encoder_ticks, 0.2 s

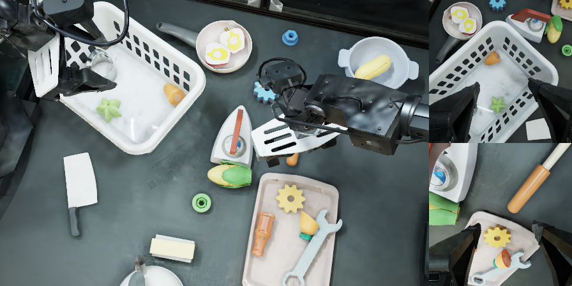R joints -17 12 19 1 59 41, 99 -109 70, -2 0 -100, 53 -85 -1, 61. L joints 24 -35 47 1 40 -1, 125 201 206, 26 -57 -78, -91 -42 0, 60. Camera -117 -24 719, 30 7 -95, 24 -97 0
1849,2180,2264,2064,2719,2517,61,2326,1645,2584,2059,2502,2032,60

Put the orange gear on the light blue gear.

1939,2114,2363,2060,2685,2616,61,2326,1645,2584,2059,2502,2032,61
